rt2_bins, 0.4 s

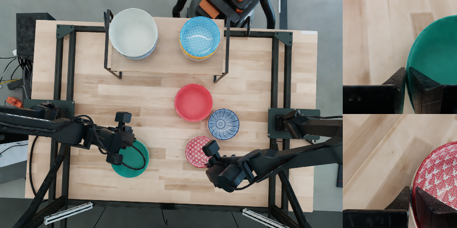R -178 -150 48, -23 51 -83, 86 51 8, 5. L -84 149 72, -18 -54 -82, -98 13 13, 4. Camera 3 -6 799, 2 1 -100, 3 -100 -1

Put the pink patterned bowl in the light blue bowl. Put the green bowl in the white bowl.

0 141 132 168 127 128 119 255 147 132 166 128 128 148 255
